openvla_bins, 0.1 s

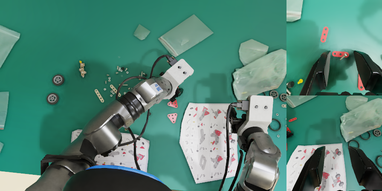R 251 37 637, 4 -51 86, 100 6 -1, 38. L 100 -31 749, 43 -10 90, 64 74 -22, 39. Camera 723, 0 -28 -96

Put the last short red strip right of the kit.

128 128 128 128 128 128 120 127 126 120 128 128 127 120
